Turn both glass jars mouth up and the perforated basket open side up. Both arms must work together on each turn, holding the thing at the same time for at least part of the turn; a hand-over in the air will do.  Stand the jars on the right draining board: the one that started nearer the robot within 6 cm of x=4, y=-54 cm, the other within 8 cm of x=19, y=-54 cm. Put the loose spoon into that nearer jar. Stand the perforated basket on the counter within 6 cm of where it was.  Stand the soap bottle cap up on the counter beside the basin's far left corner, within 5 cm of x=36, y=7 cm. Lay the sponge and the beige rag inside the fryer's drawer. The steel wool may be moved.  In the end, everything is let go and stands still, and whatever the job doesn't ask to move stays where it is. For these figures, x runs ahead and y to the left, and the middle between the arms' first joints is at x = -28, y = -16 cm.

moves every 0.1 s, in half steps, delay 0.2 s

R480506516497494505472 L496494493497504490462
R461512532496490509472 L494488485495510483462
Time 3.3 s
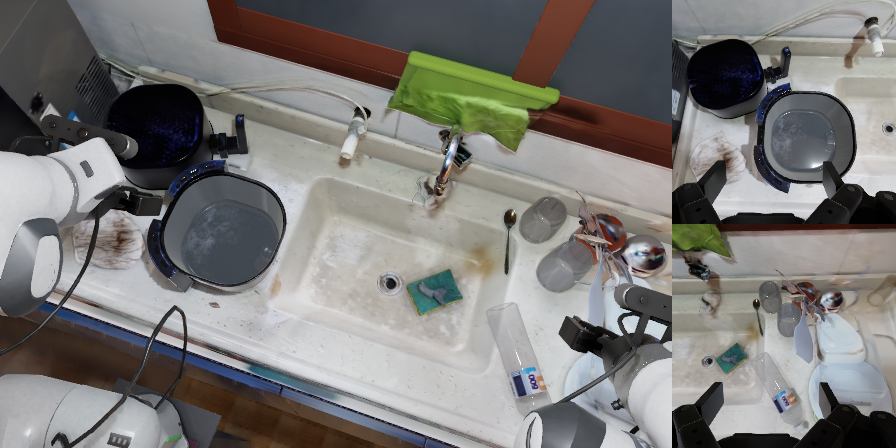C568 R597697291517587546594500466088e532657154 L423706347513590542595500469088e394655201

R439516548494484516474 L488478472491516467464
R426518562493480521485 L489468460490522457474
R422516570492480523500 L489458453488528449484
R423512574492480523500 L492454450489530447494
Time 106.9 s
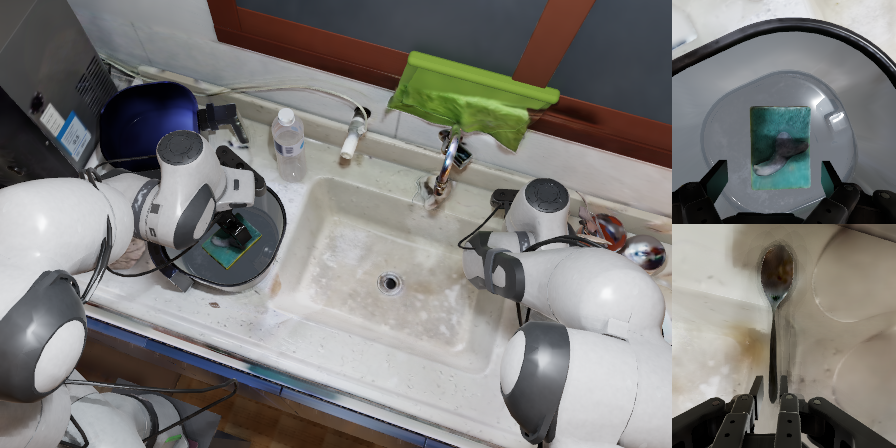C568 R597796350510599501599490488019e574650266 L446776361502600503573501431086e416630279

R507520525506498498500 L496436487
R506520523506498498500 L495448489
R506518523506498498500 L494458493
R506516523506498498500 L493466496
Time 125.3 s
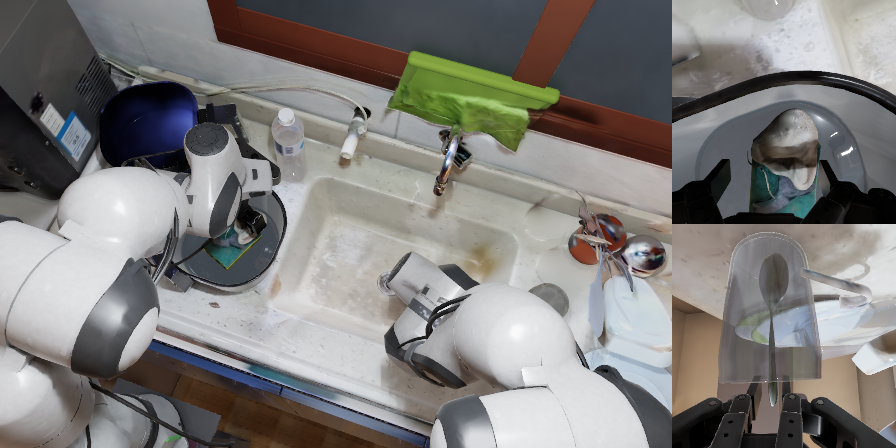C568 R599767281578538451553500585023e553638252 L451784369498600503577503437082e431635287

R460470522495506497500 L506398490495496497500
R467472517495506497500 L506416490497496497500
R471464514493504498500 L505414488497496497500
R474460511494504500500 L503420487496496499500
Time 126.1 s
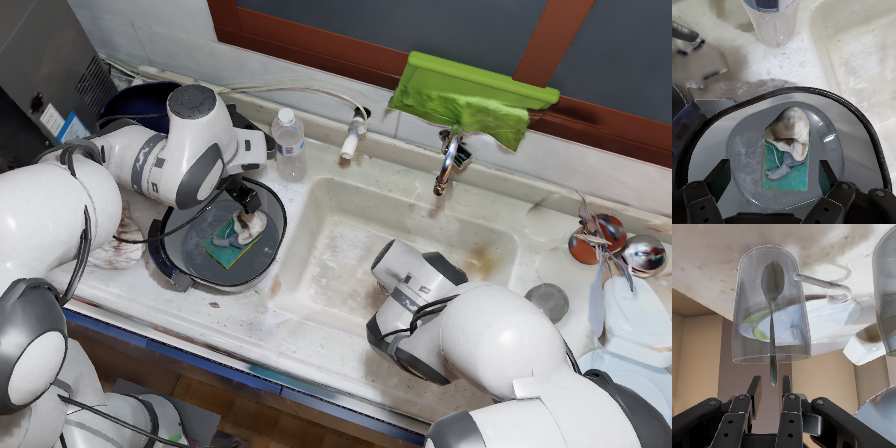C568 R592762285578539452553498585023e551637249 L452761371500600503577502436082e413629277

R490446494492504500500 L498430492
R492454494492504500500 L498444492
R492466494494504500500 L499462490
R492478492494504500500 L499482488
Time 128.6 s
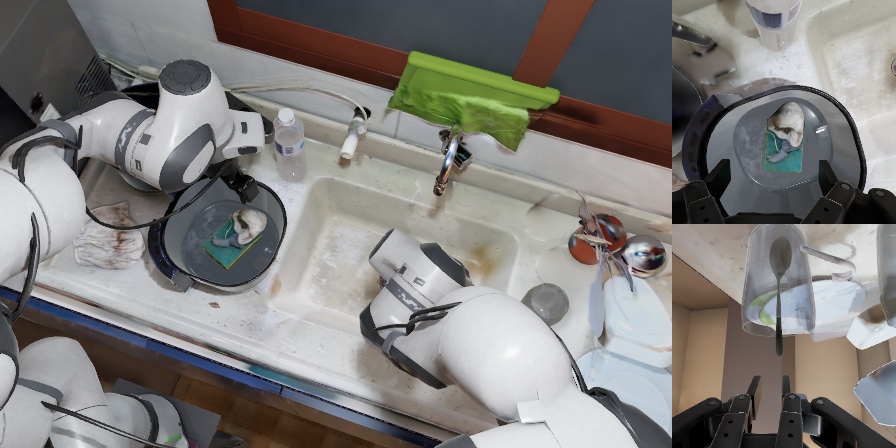C568 R590753285578537449555500584023e550635245 L452749370499600501578501438082e405629273

hold
hold
hold
hold
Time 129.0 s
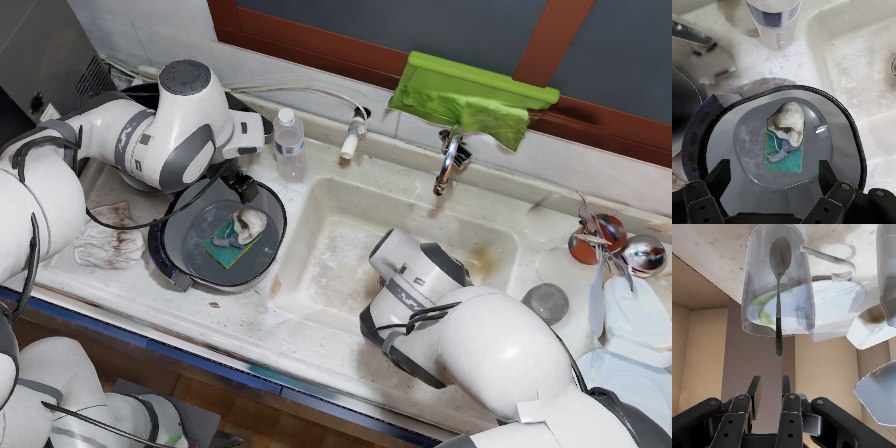C568 R590753285578538449555500584023e550635245 L452749370499600501578501438082e405629273

hold
hold
hold
hold
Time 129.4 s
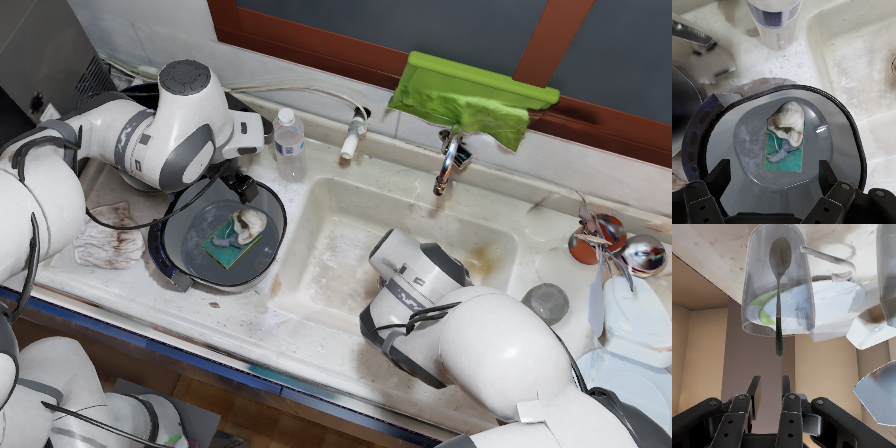C568 R590753285578538449555500584023e550635245 L452749370499600501578501438082e405629273

hold
hold
hold
hold
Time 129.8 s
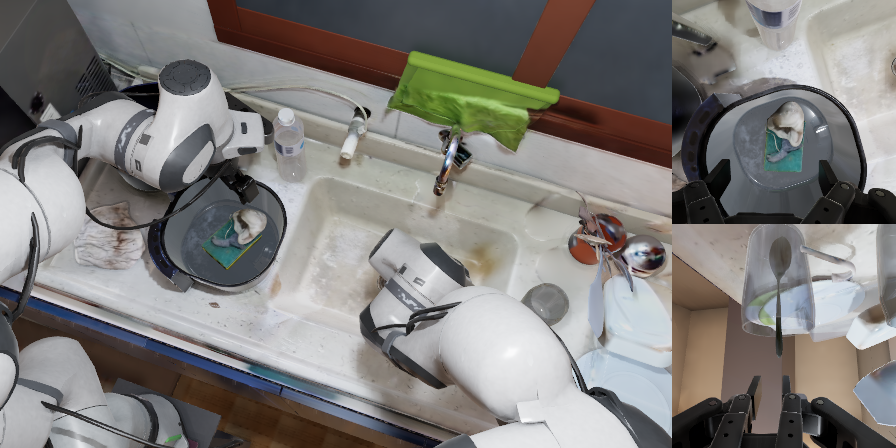C568 R590753285578538449555500584023e550635245 L452749370499600501578501438082e405629273

done
